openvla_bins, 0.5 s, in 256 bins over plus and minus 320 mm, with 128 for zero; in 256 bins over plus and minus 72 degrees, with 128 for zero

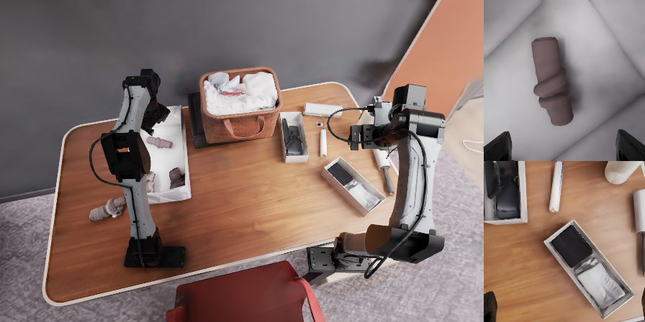R 366 -58 788, -1 6 100, 100 1 1, 98. L -333 -134 1041, -13 40 91, 49 -77 41, 72. Camera 956, -1 -51 -86

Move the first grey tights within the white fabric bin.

128 128 128 128 128 128 255 128 128 128 128 128 128 189
